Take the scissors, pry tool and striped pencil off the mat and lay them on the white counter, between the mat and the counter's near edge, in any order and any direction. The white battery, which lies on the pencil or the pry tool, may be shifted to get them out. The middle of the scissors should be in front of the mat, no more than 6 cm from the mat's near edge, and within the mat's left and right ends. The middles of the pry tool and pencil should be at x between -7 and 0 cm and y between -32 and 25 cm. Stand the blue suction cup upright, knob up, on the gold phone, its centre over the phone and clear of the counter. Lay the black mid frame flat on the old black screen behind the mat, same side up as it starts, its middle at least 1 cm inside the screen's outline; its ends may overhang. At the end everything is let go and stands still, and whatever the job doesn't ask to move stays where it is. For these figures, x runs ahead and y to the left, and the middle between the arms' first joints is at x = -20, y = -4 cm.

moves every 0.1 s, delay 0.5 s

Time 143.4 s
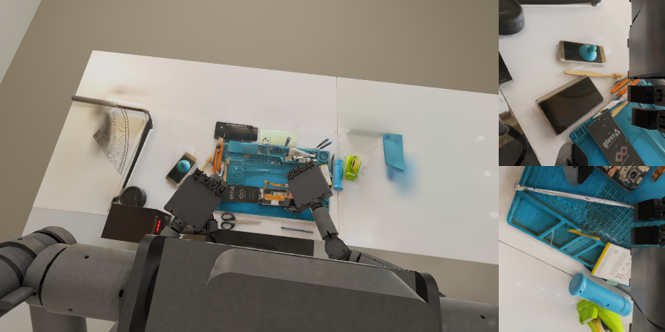C573 R555748298543588483458503409072e609676218 L461719288475596511492487599076e417647189

R503501492
R503500492500498500500
R503500491
R503501491500499500500
R502501490500498500500
R503500490500497500500
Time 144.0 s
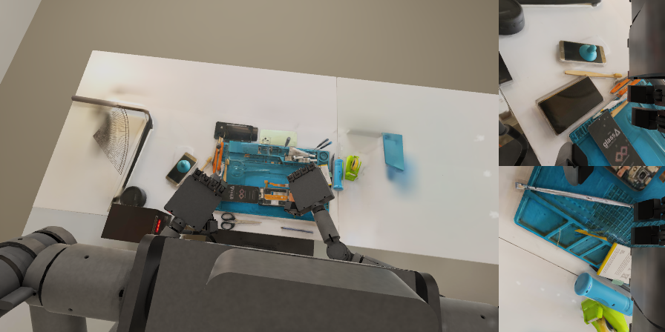C573 R556748295544588483458503409072e611676216 L461719288475596511492487599076e417647189

R504500489499497499500
R504501489499497499500
R502501489500496500500
R503500489500496500500
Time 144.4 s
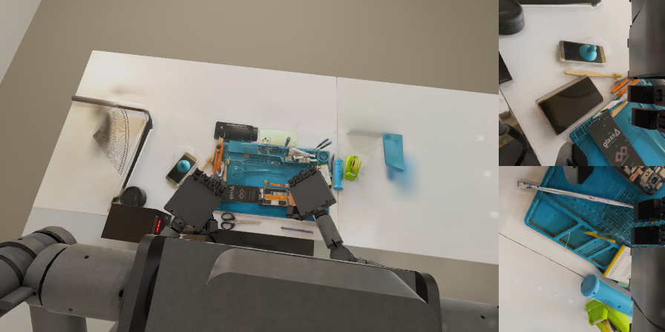C573 R557748292544588484460503408072e613676213 L461719288475596511492487599076e417647189

R504500489500497500500
R502501494
hold
hold
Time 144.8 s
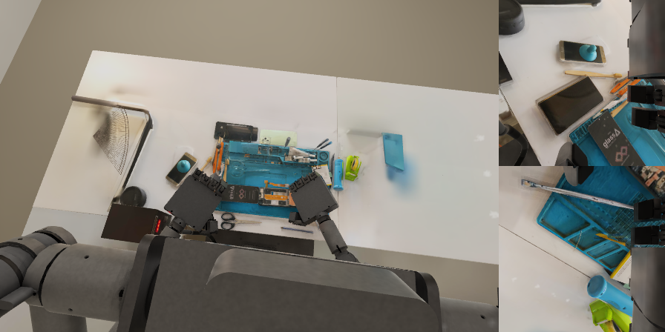C573 R559748287546588486465503406072e617676210 L461719288475596511492487599076e417647189

hold
hold
R499495502499501502500
R499490504499502503500
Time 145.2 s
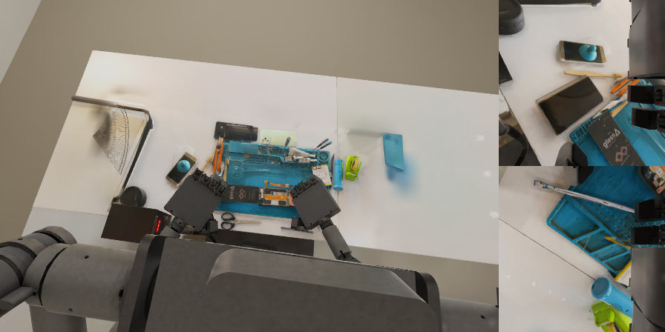C573 R560748284546588488469504405072e620675209 L461719288475596511492487599076e417647189

R497494509499505506500
R496500515498508509500
R496501517497509510500
R496501516497508510500
R497501514498507508500
R498501512498506507500
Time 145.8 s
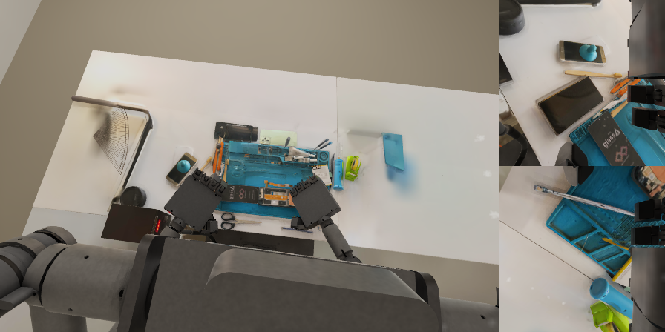C573 R558746284542590486467501406072e620675209 L461719288475596511492487599076e417647189

R499500507499503504500
R500499502
hold
hold
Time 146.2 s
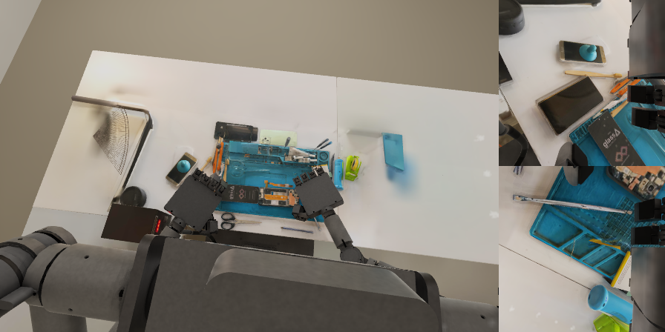C573 R557746291526594478456491411072e619675212 L461719288475596511492487599076e417647189

hold
R502503498
R503507495
R503505493
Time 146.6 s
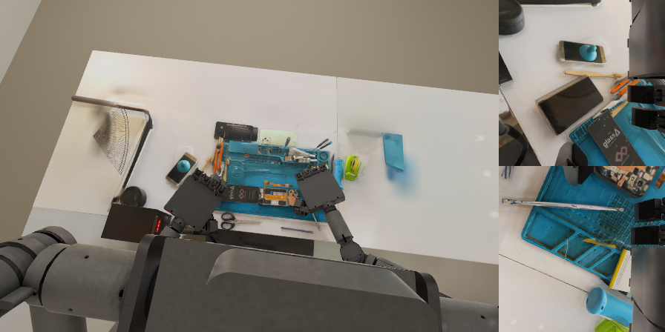C573 R557746293520595476452488413072e619676213 L461719288475596511492487599076e417647189

R502501492
R502501490
R502500488
R502500487
R502501487500499500500
R502501487
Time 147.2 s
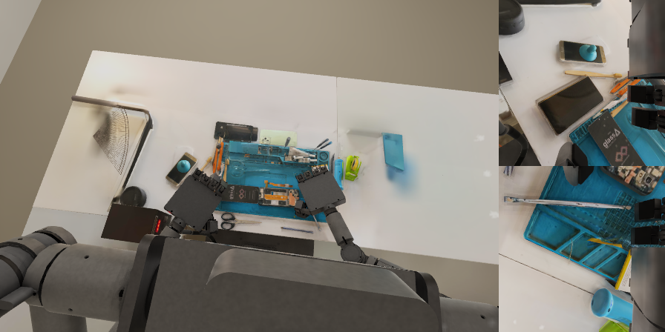C573 R558748292520595476452488413072e619675212 L461719288475596511492487599076e417647189

R502500487500498500500
R501500486
R502500487500498500500
R501501487
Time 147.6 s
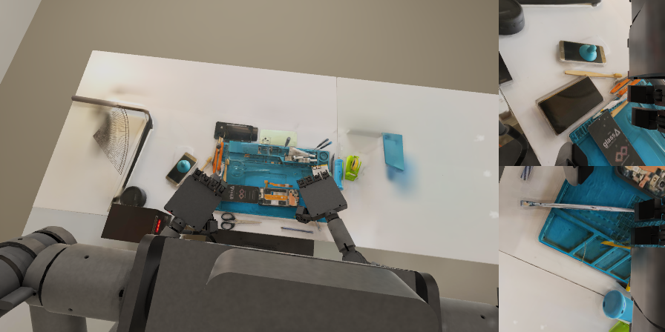C573 R558748287520595476452488413072e621675209 L461719288475596511492487599076e417647189

R501501488500498500500
R500500493
hold
hold
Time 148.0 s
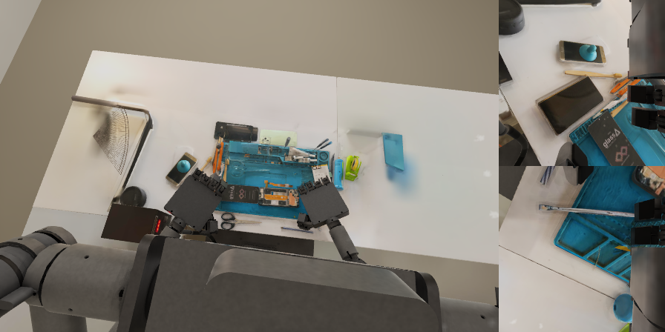C573 R559748281521595477454488412072e624674206 L461719288475596511492487599076e417647189

hold
R502496502500501499500
R503492504500502498500
R504496506501503497500
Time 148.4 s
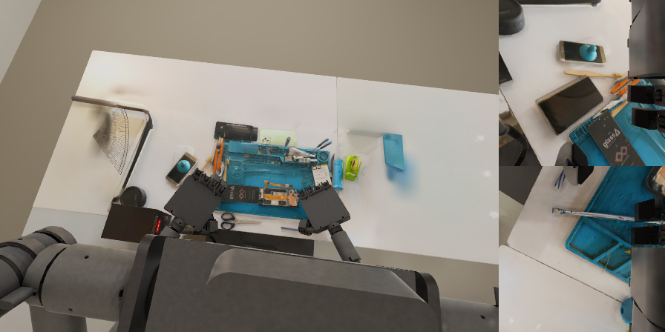C573 R559748278521595477456488411072e625674204 L461719288475596511492487599076e417647189

R504500508502505496500
R502503504501503498500
R500505500
R501505497
R501503495
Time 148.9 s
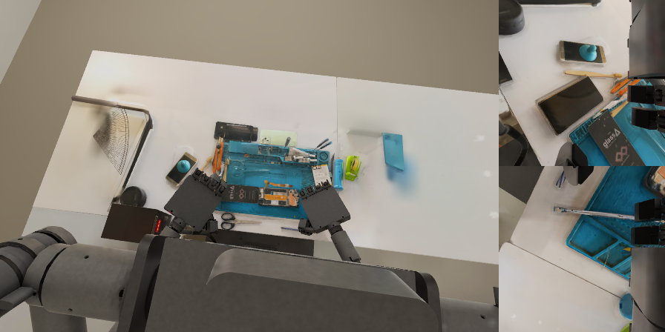C573 R560746278523595477455490411072e625674203 L461719288475596511492487599076e417647189

R501501494
R501500493
R501500492
R502500490
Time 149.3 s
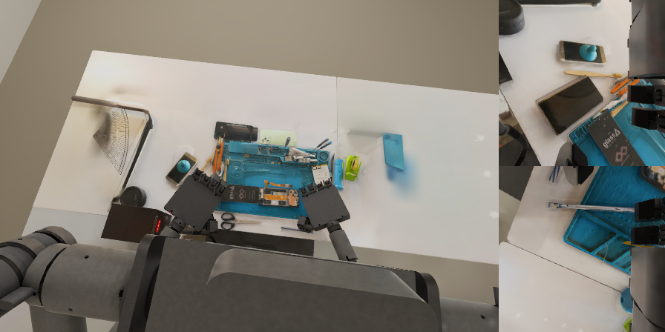C573 R561747280524594477451492413072e622674203 L461719288475596511492487599076e417647189

R502500489
R501501489
R501501489
R501500488
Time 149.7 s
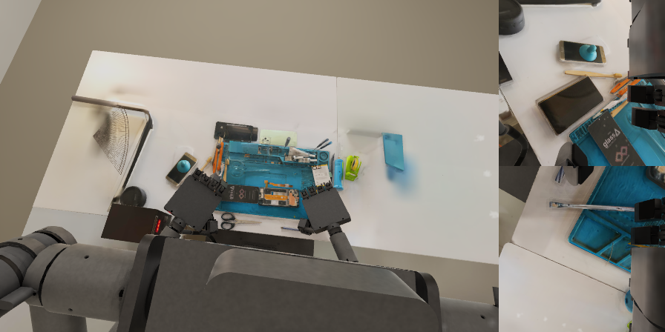C573 R561748277524594478451492413072e623674202 L461719288475596511492487599076e417647189

R502500488
R502500488
R501500488
R501500489
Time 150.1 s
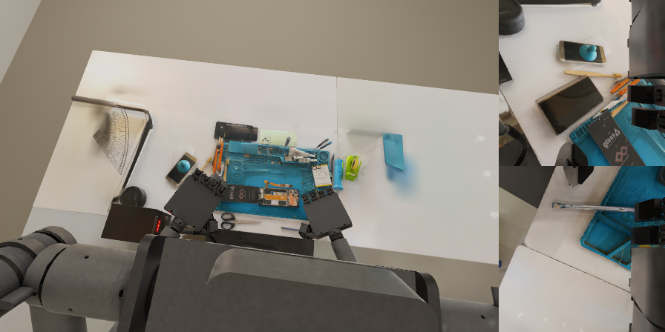C573 R562748274524594478451492413072e624673200 L461719288475596511492487599076e417647189

R501500494
hold
hold
hold
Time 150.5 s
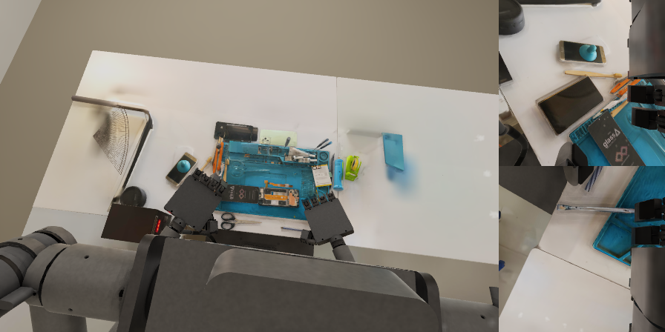C573 R562747269524594478451492413072e625672197 L461719288475596511492487599076e417647189

R499497504
R499493507
R497495516
R496499524500499500500
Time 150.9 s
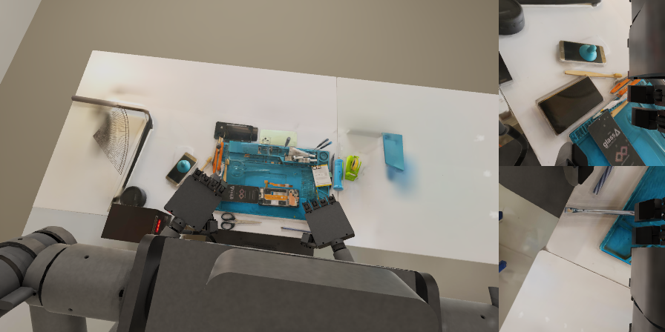C573 R563747266524594478451492413072e625672196 L461719288475596511492487599076e417647189

R496500521
R498501516
R499504508
R500506502
R501504497
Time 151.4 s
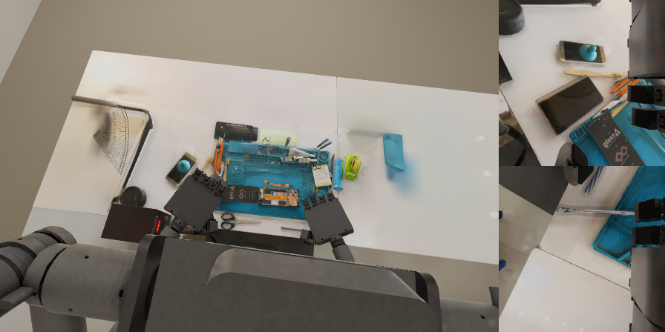C573 R561746270525594477452491413072e625672197 L461719288475596511492487599076e417647189

R501502495
R501501494
R502500493
R502500492
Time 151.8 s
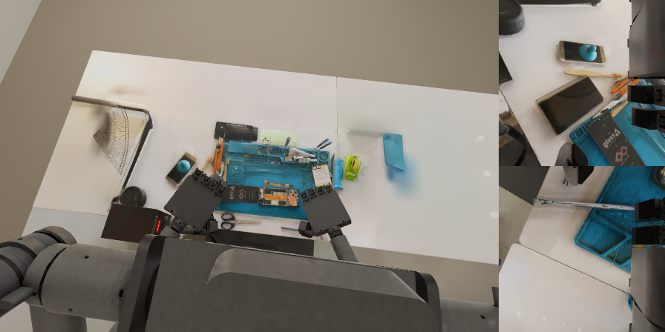C573 R561747275525594478452492413072e624674201 L461719288475596511492487599076e417647189

R502501491
R502501491
R502500492
R502500491
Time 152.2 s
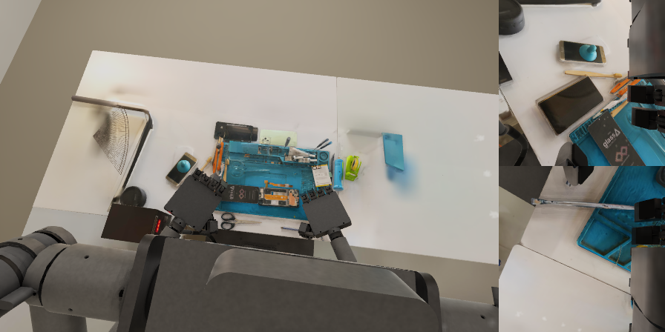C573 R561748274525594478452492413072e624673200 L461719288475596511492487599076e417647189

R502500491
R501495495
R501491498
R502493502500496500500
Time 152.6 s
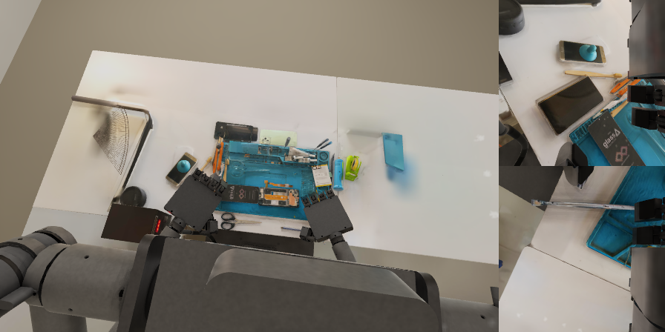C573 R562748271524594478452492413072e625673198 L461719288475596511492487599076e417647189

R504496505500493499500
R507498509501491499500
R507500510501490499500
R509500511501490498500
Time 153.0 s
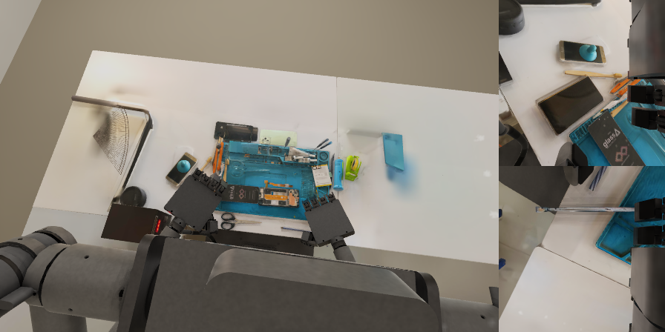C573 R563747267525594478452492413072e626672197 L461719288475596511492487599076e417647189

R508499511501490498500
R508499510501491498500
R506500509500492499500
R504500506500496499500
